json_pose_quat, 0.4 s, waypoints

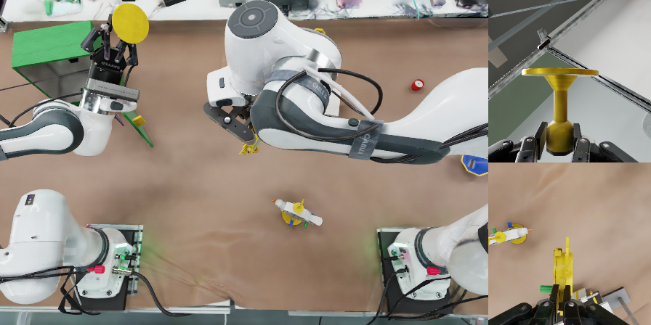R 280 16 388, 1 -2 -100, 62 79 -1, 6. L 516 346 489, 75 -39 54, 17 -67 -72, 31. Camera -38 26 1051, 32 2 -95, 0 -100 -2
{"right": {"position": [0.280, 0.016, 0.388], "rotation": [0.006, 0.326, 0.945, -0.006], "gripper": 0.006}, "left": {"position": [0.516, 0.346, 0.489], "rotation": [0.240, -0.350, 0.329, -0.844], "gripper": 0.031}}

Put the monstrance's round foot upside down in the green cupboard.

{"right": {"position": [0.280, 0.016, 0.389], "gripper": 0.000}, "left": {"position": [0.532, 0.493, 0.416], "rotation": [0.141, -0.468, 0.228, -0.842], "gripper": 0.000}}
